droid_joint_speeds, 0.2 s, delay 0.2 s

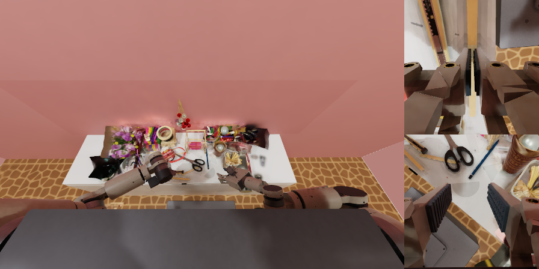R joints 132 -77 -7 106 4 -71 -118, 343 -111 165, 44 37 -82, 64 -76 0, 40. L joints -101 -104 146 -69 3 84 37, 354 189 29, 0 0 -100, -100 8 0, 2. Base. Head 0 58. Camera 129 -2 878, 53 -1 -85, 0 -100 0

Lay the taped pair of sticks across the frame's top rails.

[0.00, 0.00, 0.00, 0.00, 0.00, 0.00, 0.00, 0.47, 0.12, -0.10, -0.24, -0.09, 0.20, 0.04, -0.65, 1.00, 0.000, 0.000, 0.00, 0.00, 0.00]
